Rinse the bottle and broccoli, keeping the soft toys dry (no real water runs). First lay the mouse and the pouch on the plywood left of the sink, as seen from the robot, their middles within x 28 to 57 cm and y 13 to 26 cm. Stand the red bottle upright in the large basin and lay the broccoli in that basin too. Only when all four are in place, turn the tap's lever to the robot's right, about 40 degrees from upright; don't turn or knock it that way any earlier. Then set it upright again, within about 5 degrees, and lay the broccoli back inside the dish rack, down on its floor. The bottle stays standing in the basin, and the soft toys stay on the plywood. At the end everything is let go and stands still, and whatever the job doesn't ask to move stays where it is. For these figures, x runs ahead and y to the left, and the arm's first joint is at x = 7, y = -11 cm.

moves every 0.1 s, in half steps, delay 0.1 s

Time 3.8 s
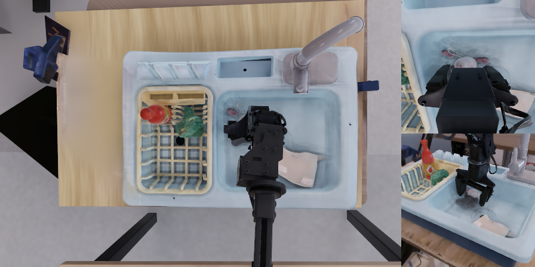C597 R495682245488599502401487504056

R496514498
R502510498498498484500
R508508499499498472500
R502506498498498480460
R496502498499498494460
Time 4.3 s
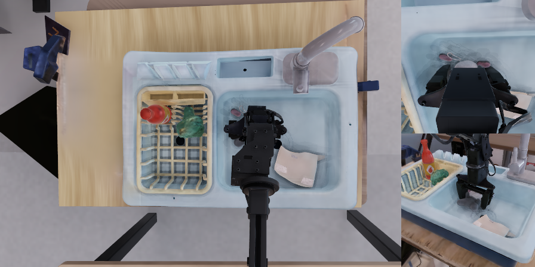C597 R496685245498600501400498503043

R498502498500500498460
R498502498500500498465
R498500498500500498465
R498502498498500498465
hold
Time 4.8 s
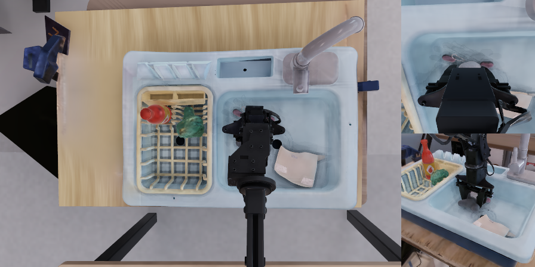C597 R496685245499600501400499503036

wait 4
R500484500
R502468502
R496444500
R494426499
R483420496508500499490
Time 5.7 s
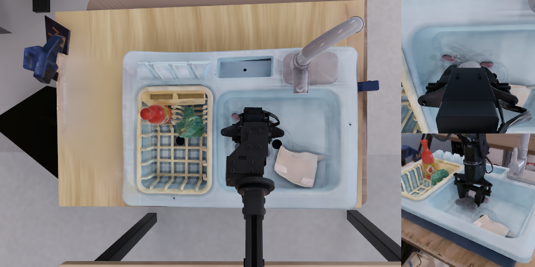C597 R496681243499600496400499503036

R473426489508500499490
R460436482
R449444477
R441454476
R437462475
